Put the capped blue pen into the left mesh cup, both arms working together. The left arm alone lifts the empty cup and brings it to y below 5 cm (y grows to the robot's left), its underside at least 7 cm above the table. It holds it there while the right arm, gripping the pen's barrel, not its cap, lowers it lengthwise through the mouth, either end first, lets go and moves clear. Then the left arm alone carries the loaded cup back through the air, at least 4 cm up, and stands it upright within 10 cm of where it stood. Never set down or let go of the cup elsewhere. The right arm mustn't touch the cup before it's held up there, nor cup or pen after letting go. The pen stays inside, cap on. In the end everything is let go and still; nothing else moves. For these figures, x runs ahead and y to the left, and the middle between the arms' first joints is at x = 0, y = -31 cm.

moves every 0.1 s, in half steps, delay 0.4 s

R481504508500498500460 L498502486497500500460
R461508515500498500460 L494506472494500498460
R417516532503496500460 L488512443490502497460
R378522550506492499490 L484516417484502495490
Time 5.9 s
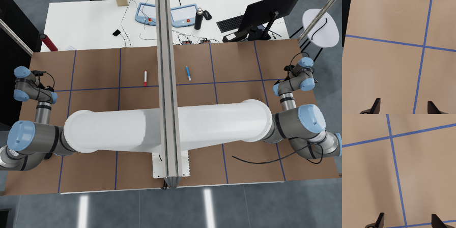C570 R696860423495599487599503487087 L275853410492600499598508517088

R346528563506490499469 L478520387479504494469
R321532571507488501483 L474524366475504493484
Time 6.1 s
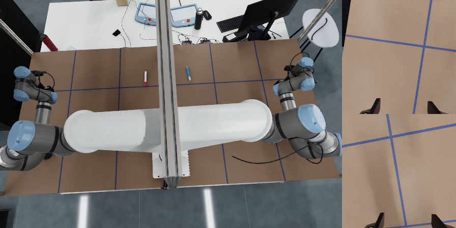C570 R696860423495599486599503487087 L275854410492600499598508517088

R307534576507488501500 L471526351472504494500
R300536578507488501500 L470528343471504492500
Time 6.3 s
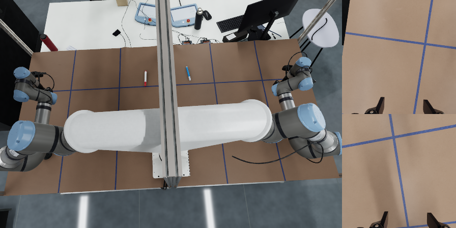C570 R692861425495599487599503488068 L275854407492600496598508517068

R298536579507488501500 L468528339469504491500
R298536579506488499500 L468528336468504493500
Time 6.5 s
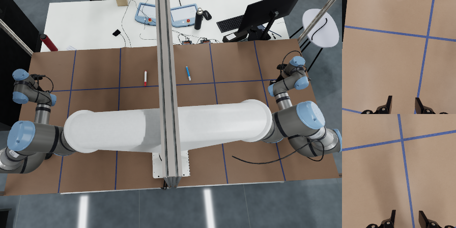C570 R684862428496599488599503490047 L273856401493599492598508516048

R296538578506488499500 L468528336468504493500
R298540579506488499500 L468528336468504493500
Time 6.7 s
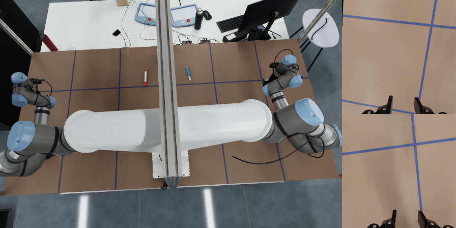C570 R673864433496599489600503492044 L272857392495599487599507514045

R296540578507488498500 L467528333468504493500
R296540578508488499500 L467528333469504491500
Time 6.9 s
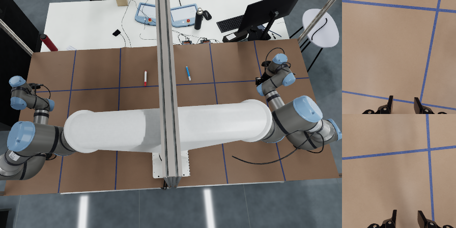C570 R661866438496599491600503495044 L270859383496598480599507513044

R296538578508488499500 L467528333469504491500
R298538579507488501500 L469528334469504491500
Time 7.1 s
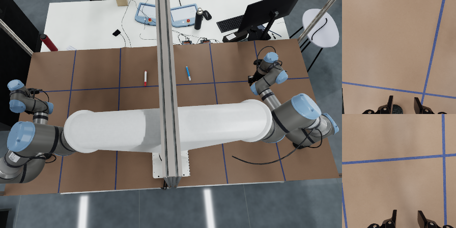C570 R648868442497600492600503497044 L268861373497596474599506512044

R296538580507488501500 L466530335469504491500
R296538580506488499500 L466530335468504493500
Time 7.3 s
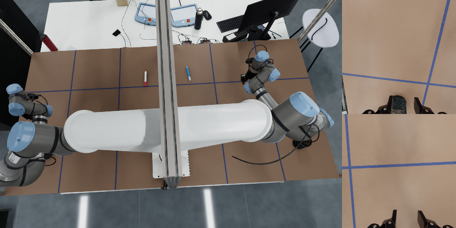C570 R636871447497600493600503500044 L266863363499594467599505511044

R295538579506488499500 L469528344469504491500
R295538579506488499500 L471526354471504492500
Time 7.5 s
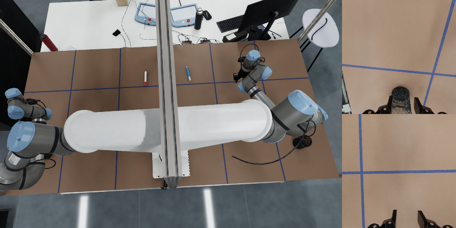C570 R624873452498600495600502502044 L264864353500592461599504509044

R295538579507488498500 L476522380476504494500
R296538578508488499500 L481516404481504495500
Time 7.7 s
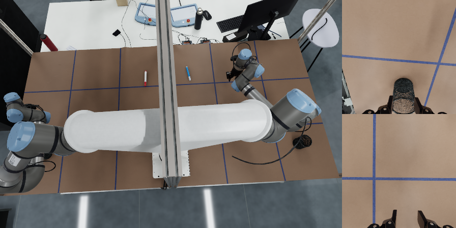C570 R609876458498600496600502506044 L261867341502589454600503508044

R296538578508488499500 L487512435487502497500
R296538578507488501500 L492506461491502498500
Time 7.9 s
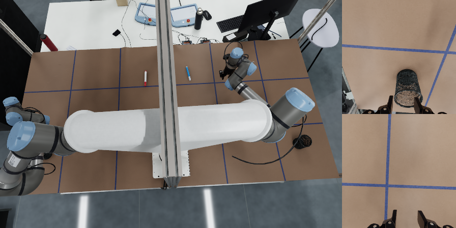C570 R600878462498600497600502508044 L260868334502586450600502507044

R296538578507488501500 L496504479
R295538579506488499500 L499502489
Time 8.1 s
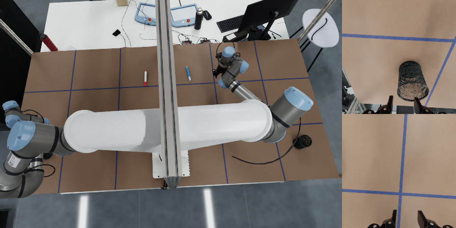C570 R588880467498600498599502510044 L258869326503583445600501507044

R302538577506488499500 L499502494
R307536573506488499500 L498500496
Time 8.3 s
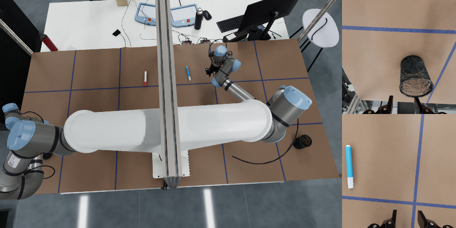C570 R573883473499600500599501513044 L257870321503581442600500506044

R337530561506490499500
R365524550506492499500
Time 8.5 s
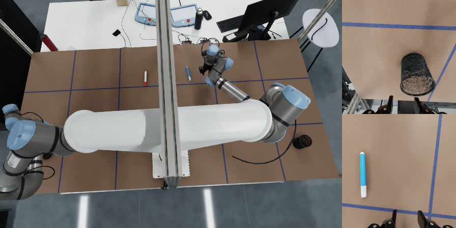C570 R561885478499600502599501516044 L257870320503581441600500506044

R407516532503494500500
R441510520
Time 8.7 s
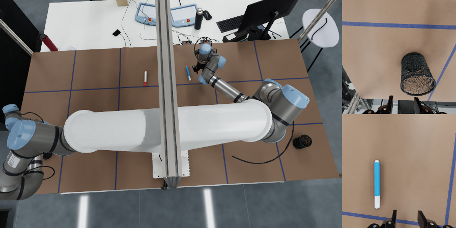C570 R552887481499600503598501517044 L257870320503581441600500505044

R467506510
R482502504
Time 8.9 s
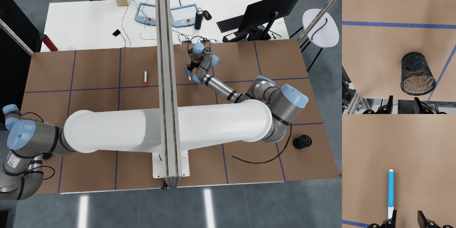C570 R542889485499600504598500520044 L257870320503581441600500505044

R492502501
R494500501
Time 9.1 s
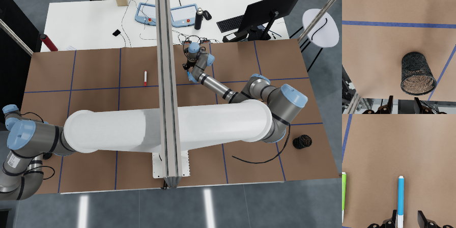C570 R536890488499600505598500521044 L257870320503581441600500505044

hold
hold
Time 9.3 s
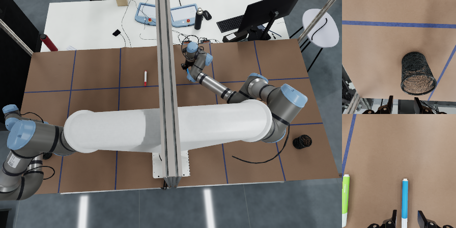C570 R533891489499600505598500521044 L257870320503581441600500505044

hold
hold
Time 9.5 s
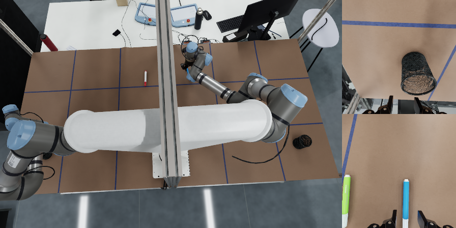C570 R533891489499600505598500522044 L257870320503581441600500505044

hold
hold
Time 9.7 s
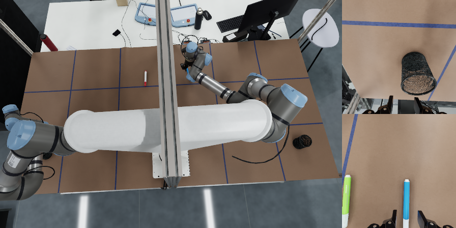C570 R533891489499600505598500522044 L257870320503581441600500505044

R501510516 L501510486
R498520532 L501520473
R497538556500502500490 L501544460500500500490
R496552578500502500490 L499562452500500500490
R498562574500502500490 L501574460500498500490
R500572563 L500578470
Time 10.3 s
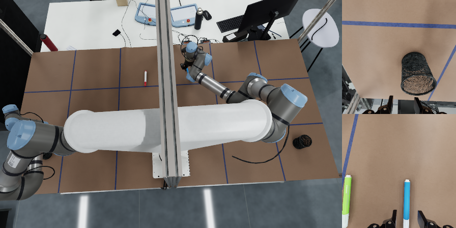C570 R532891489499600505598500522044 L257871319503581441600500505044

R500564543 L499566482
R502554527 L499554489
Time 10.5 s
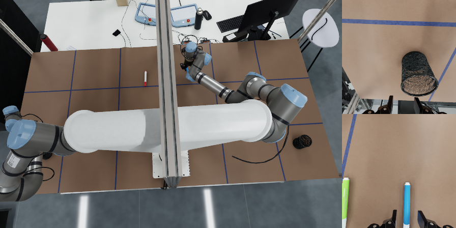C570 R532894493499600504598500522044 L257873317503581441600500505044

R500536513500500500466 L499536492500500500466
R499522504500500500466 L499520494500500500466
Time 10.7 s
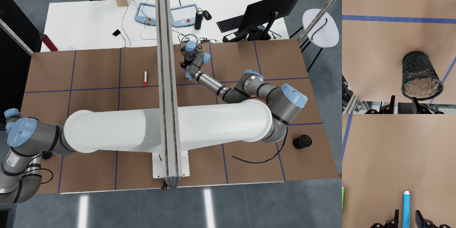C570 R532898497499600504598500521034 L257878315503581441600500506034

R499506502500500500466 L501506496500500500466
R500496500 L500498497
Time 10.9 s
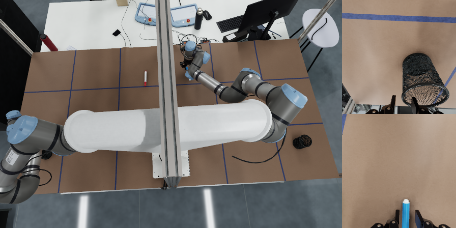C570 R532901499499600504598500521034 L257881314503581441600500506034

R500494500500500500478 L500494497500500500478
R500494500500500500486 L500494497500500500491
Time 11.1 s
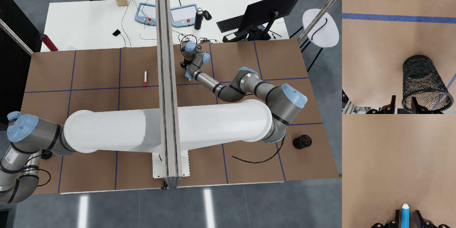C570 R532904500499600505598500521034 L257884314504581441600500506034

R503496500500500500486 L500496497500500500491
R504498501500500500486 L500498497500500500492
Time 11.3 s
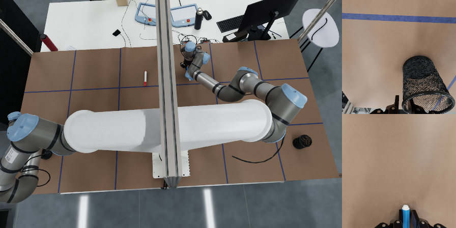C570 R532904500499600505598500522018 L257884313503581441600500506016

R504500501
hold
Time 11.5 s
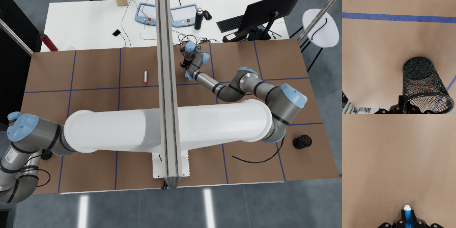C570 R531904500499600505598500522014 L257884313504581441600500506009

hold
hold
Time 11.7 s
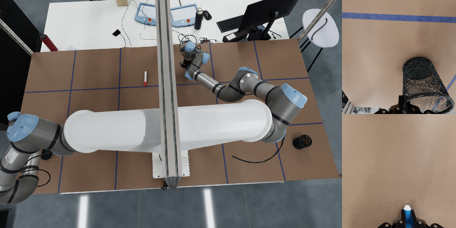C570 R531904500499600505598500522014 L257884313504581441600500506009

hold
hold
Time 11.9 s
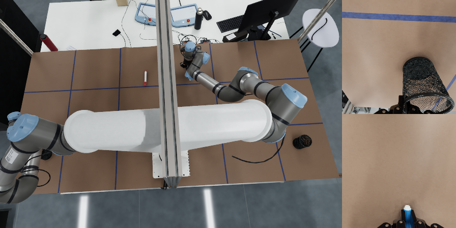C570 R531904500499600505598500522014 L257884313504581441600500506009

hold
hold
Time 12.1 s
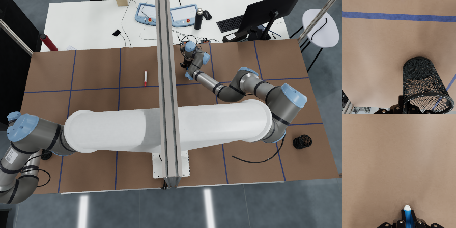C570 R532904500499600505598500522014 L257884313504581441600500506009

hold
R498478499 L500478510
R498454499 L501456518
R484412485506498505490 L524420544500498500492
R472376471513494510490 L548392565500496500492
R444360442523488520490 L594394585500490500492
R422354414534484528490 L629404597500486500492
R401356393540480536490 L661422606500482500492
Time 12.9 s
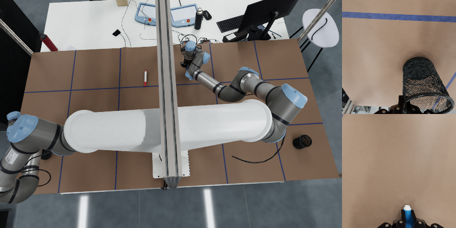C570 R532902500499600505598500522014 L257882314504581441600500506009

R385362374547476541490 L679436608500478500492
R377362365549474545490 L690446611500478500492
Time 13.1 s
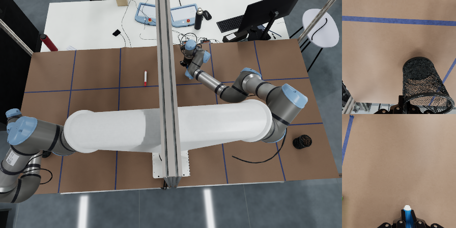C570 R530895499497600507597501523014 L259876317504581441600500507009

R374364359550474546490 L695450610500478500492
R372364358550474546490 L700452611500478500492
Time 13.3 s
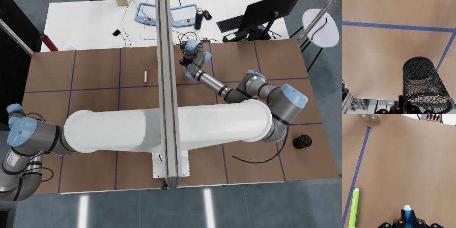C570 R526886496492599513597505526014 L266870323505581441600500509009

R372362358550474546490 L700452611500478500492
R372362358550472546490 L700454611500476500492
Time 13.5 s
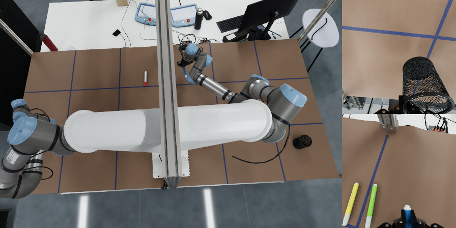C570 R518876487480595524594511533014 L279865331509581442599500515009

R372362358550472546490 L700454611500476500492
R372362358550472546490 L700454611500476500492
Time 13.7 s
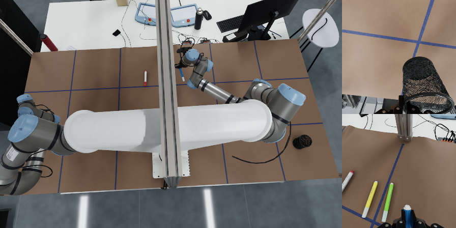C570 R512870481473591530591515538014 L288863336511581442598500518009

R372362358552472548490 L700454611500476500492
R372362358552472548490 L701452610498478499492
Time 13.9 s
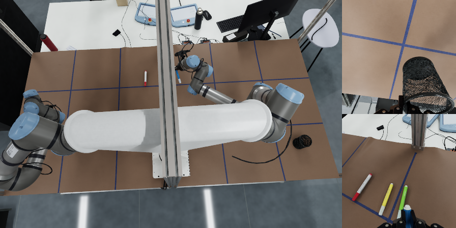C570 R502860471460583539586520546014 L303859345514581443597500524009

R373362357552474548490 L701452610498478499492
R375362358550474546490 L701452610498478499492
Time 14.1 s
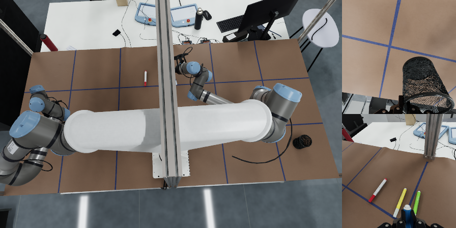C570 R495852463450574545581523554014 L315857352517581444596500529009

R375362358549474548490 L700452611500478500492
R375362358549474548490 L700454611500476500492
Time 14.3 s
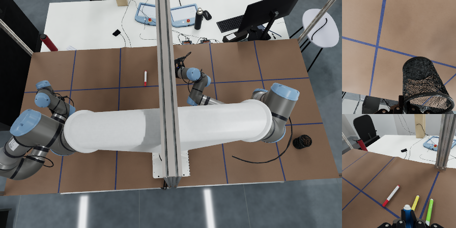C570 R489846457443566548577524559014 L324855357519581445595500532009

R375360358549474548490 L700454611500476500492
R372362358552472548490 L701454610500476500492
